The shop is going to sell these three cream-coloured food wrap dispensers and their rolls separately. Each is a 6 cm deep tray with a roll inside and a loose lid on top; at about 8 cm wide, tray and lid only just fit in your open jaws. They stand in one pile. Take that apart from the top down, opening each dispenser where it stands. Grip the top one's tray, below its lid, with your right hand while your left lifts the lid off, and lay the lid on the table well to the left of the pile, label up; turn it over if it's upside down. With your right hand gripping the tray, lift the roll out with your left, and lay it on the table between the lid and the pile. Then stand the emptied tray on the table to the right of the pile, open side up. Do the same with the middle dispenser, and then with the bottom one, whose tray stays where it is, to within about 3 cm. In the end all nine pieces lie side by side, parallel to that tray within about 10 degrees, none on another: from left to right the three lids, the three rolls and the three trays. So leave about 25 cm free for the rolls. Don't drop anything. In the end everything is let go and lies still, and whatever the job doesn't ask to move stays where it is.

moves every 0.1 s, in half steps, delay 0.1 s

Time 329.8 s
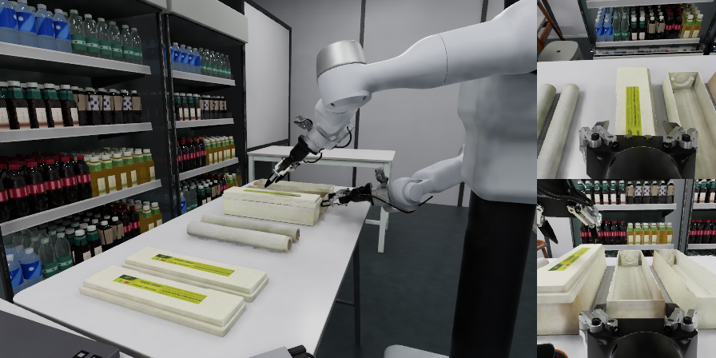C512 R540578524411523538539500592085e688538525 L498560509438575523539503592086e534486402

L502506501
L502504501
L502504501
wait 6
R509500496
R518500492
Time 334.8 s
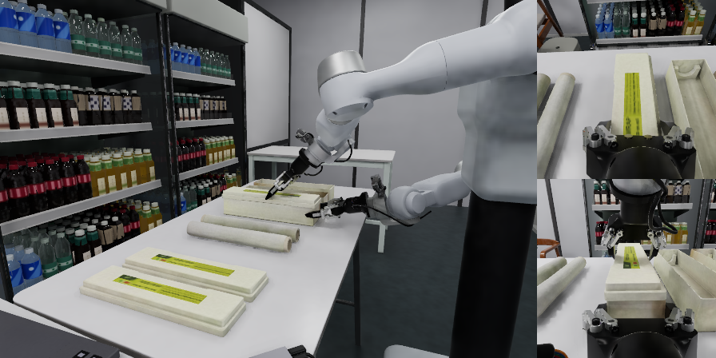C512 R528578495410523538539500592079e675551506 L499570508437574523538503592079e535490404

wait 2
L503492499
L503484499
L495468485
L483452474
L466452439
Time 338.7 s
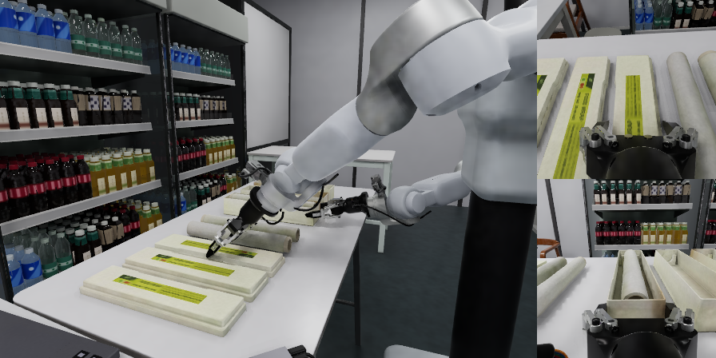C512 R528578495410523538539500592079e675551506 L466582432438575523539503592086e547486340

L519430551502500501467
L531434574503502499467
L547450606503504499477
L550462617501502498493e470530563
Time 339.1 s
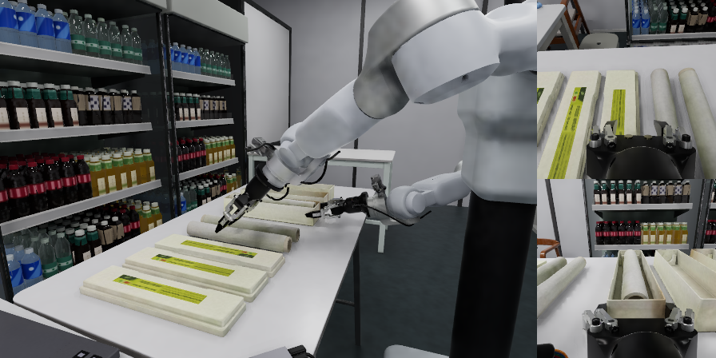C512 R528578495410523538539500592079e675551506 L470569441438575523538503592057e545484343

L557472628e469540577
L556476626
L557478628504502498500
L557482628
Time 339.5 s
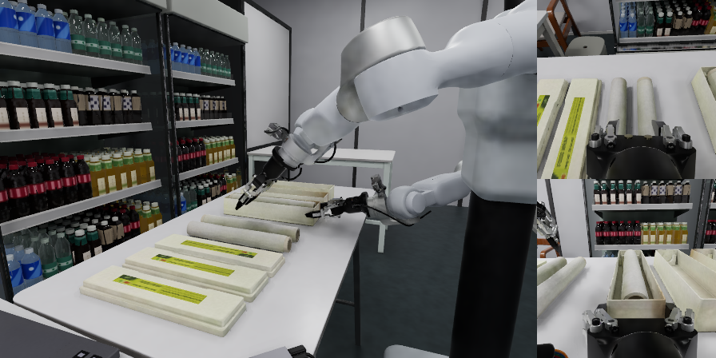C512 R528578495410523538539500592079e675551506 L482563469440576524539502592053e538490362

L554490626502500497500
L554498629e492538618
L549508619e502540612
L549522607
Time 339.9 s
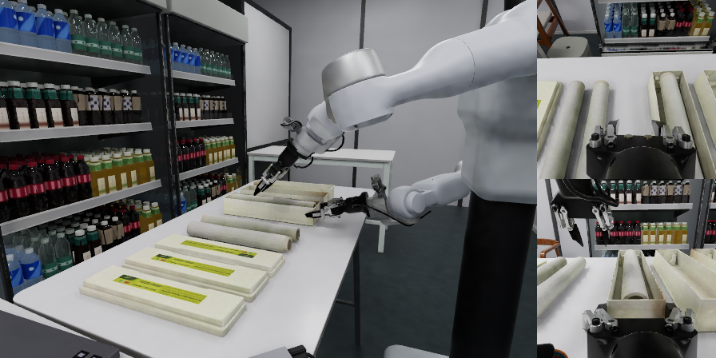C512 R528578495410523538539500592079e675551506 L493562495441577525539501592053e535495383

L534524580501498498500
L526524562
L512520530
L508516514
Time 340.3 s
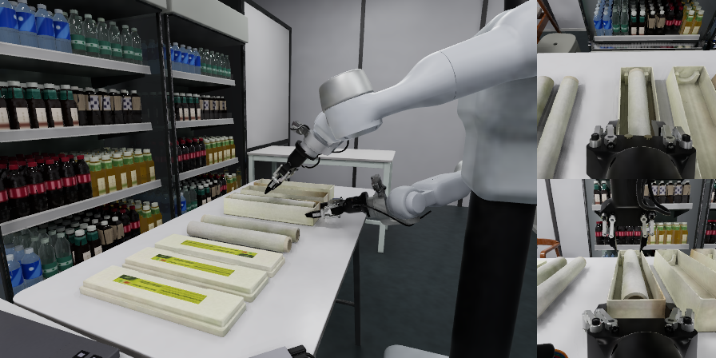C512 R528578495410523538539500592079e675551506 L499565508441577525539499592053e537499397

L502510501
L502506501e498492503
L502504501e497490501
hold
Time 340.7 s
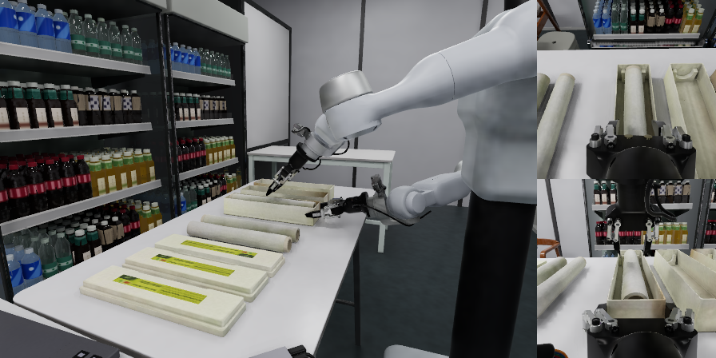C512 R528578495410523538539500592079e675551506 L499566508441577525538500592053e537499399

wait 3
L501504498
L501508498
L502516501
L500524500
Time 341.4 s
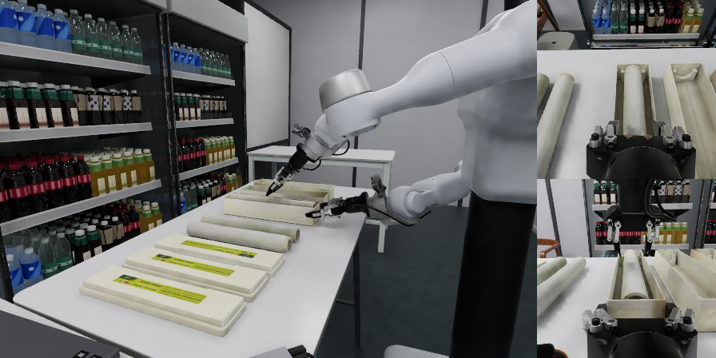C512 R528578495410523538539500592079e675551506 L499568509441577525538500592053e537499400

L502530501
L501534498e501504505
L501532498e501502505
L499528497
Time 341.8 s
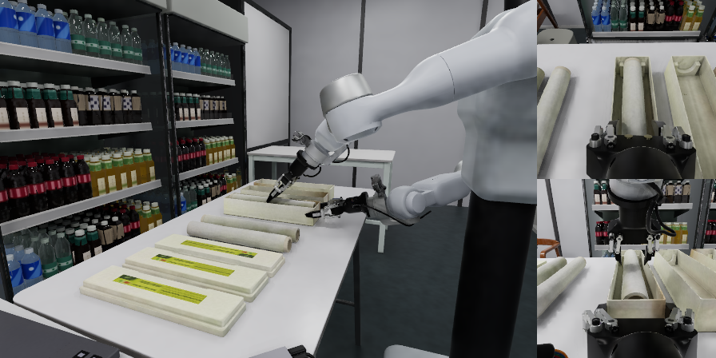C512 R528578495410523538539500592079e675551506 L499574509441577525539500592053e538500400

L498518499
L500514500
L502506501500500500460
L504506500501500498460
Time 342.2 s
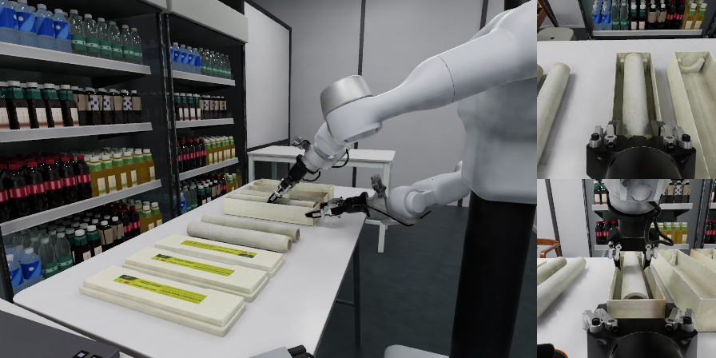C512 R528578495410523538539500592079e675551506 L499576509441577525538500592048e538501401

L502502501500500500460
L502502501500500500460
L502502501500500500460
hold
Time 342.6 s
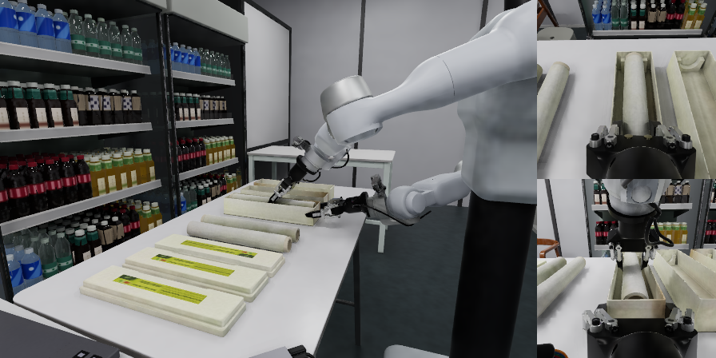C512 R528578495410523538539500592079e675551506 L499576509441577525538500592042e538500401

hold
L502492501
L502482501
L499454497
L499430497
L481426473
L472436449
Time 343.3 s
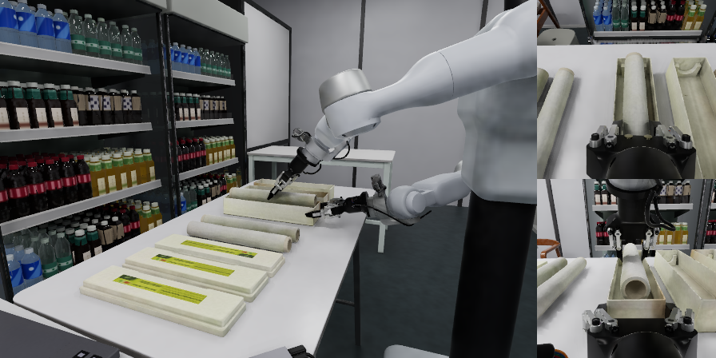C512 R528577494410523537538500592079e675551506 L499568507442577524538500592042e537497398

L460464414
L455480402
L459514407
L468534428500502500490
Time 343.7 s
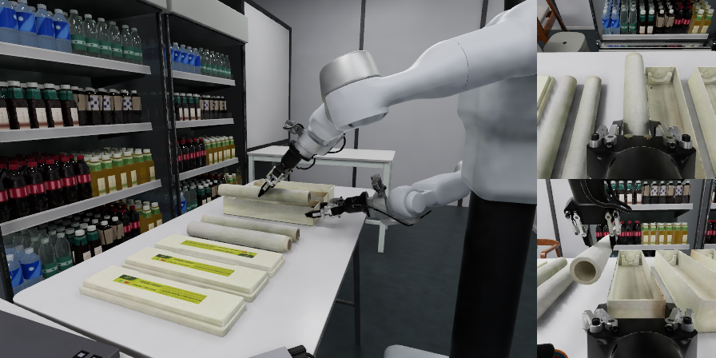C512 R528577494410523537538500592079e675551506 L491564491441577524538499593042e535494383

L487564458
L493578477
L498572492
L498556496
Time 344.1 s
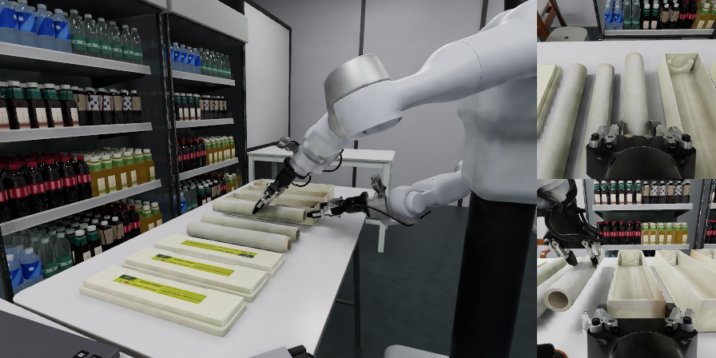C512 R528578494410523538538500592079e675551506 L488576483442577525539499592042e537497375

L496528500e508524502
L498512499e507518500
L496502500500500500516
L497502498499500502516
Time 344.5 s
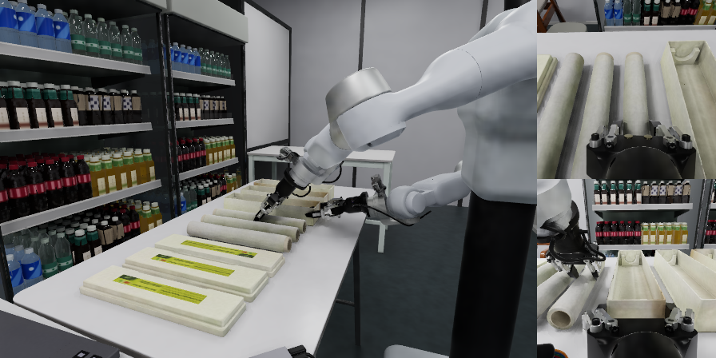C512 R528578495410523538538500592079e675551506 L488582483442577525539499592042e538501376

L498500496499500502514
hold
hold
hold
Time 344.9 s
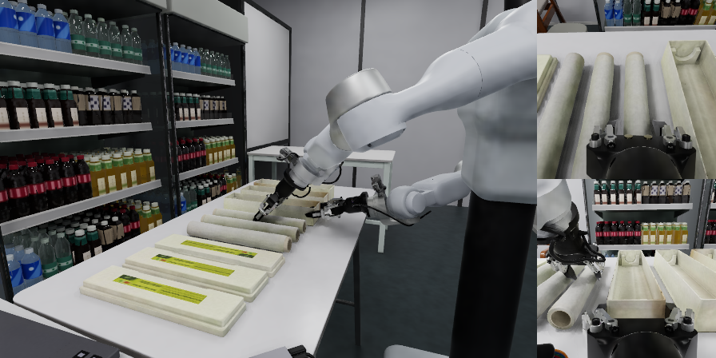C512 R528578495410523538538500592079e675551506 L488582483442577525539500592056e538501376

R500500500500500500514 L498488499
R500500500500500500508 L498480499
R505500499500500500506 L500456500
R512500495 L500436500
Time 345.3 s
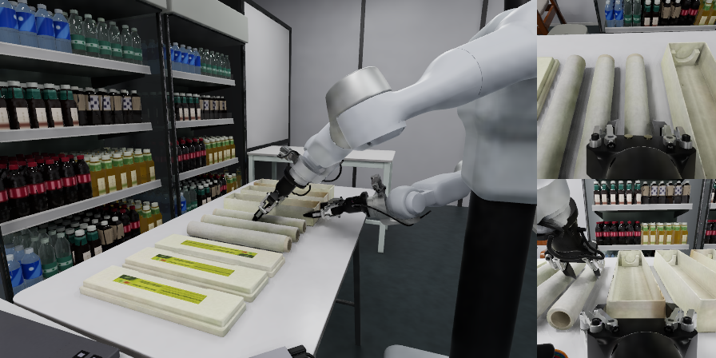C512 R528577495410523538539500592085e676551506 L488579482442577524539500592056e537499375

R529498487 L504416493502500501531
R539498481 L511410485502500501531
R550498474 L521412473502500501521
R558494471 L529416466502500501506e505476452
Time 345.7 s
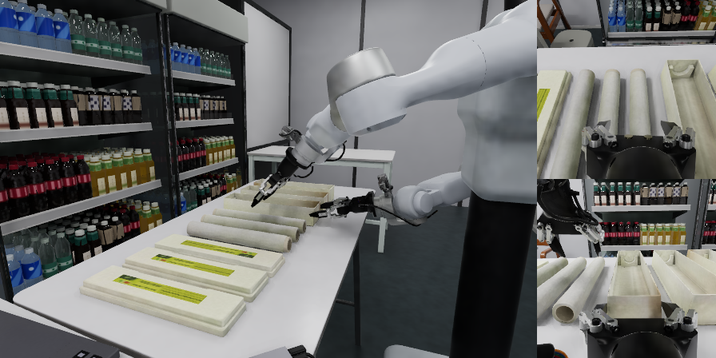C512 R534577493410523538539499592085e679550506 L490565479441577524538500592083e537494371

R553494473 L530430464e507478453
R541492478 L529438470
R527492486 L519456479
R518496489 L512470488
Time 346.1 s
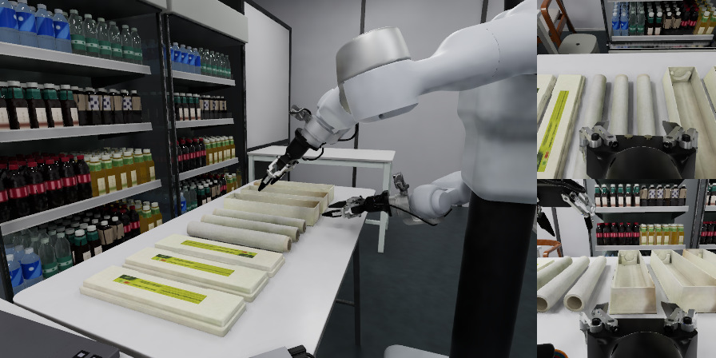C512 R542575489410523538539500592085e686547506 L495552472441577524538500592086e537489363

R508498493 L506486494
R505500496 L501492498e499486495
R504502498 Le498488496
R504502498
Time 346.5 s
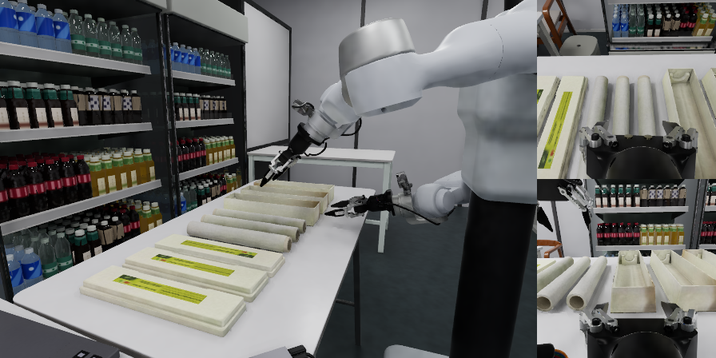C512 R544574488410523538539500592085e687547506 L496550471441577524538500592086e537487361

R502502497
hold
hold
hold
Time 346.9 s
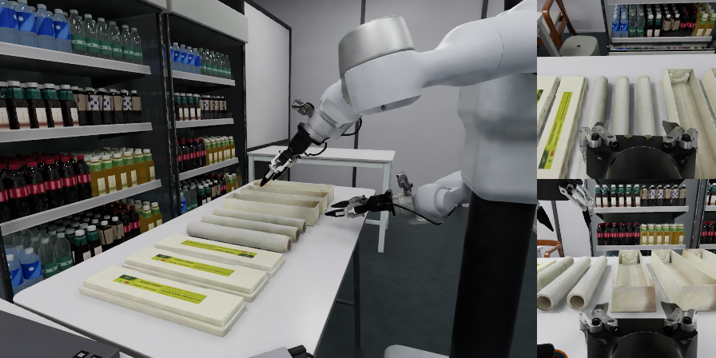C512 R544574488410523538539500592085e687547506 L496550471441577525539500592086e537487361

hold
hold
hold
hold
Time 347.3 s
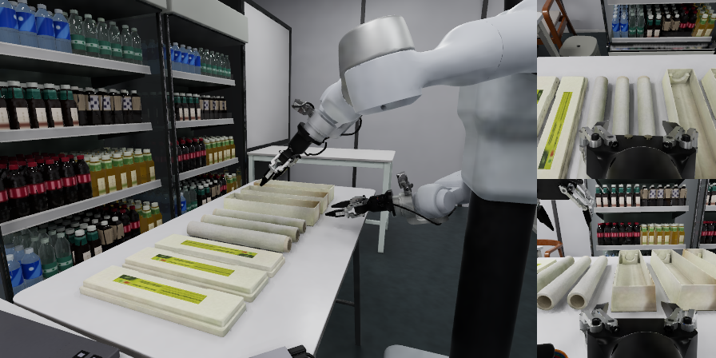C512 R544575488410523538539500592085e687547506 L496549471441577525538500592086e537487361

hold
hold
hold
hold
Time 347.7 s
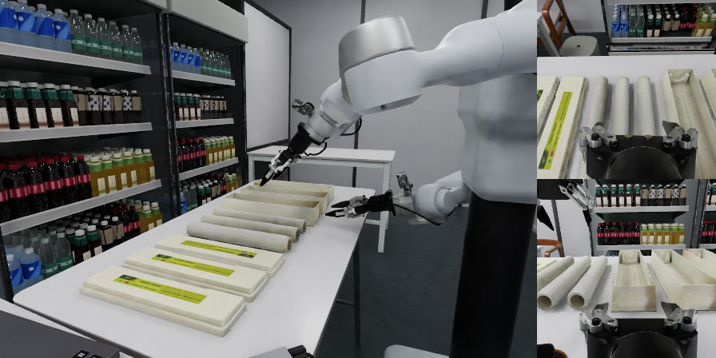C512 R544575488410523538539500592085e687547506 L496549471441577525538500592086e537487361

done
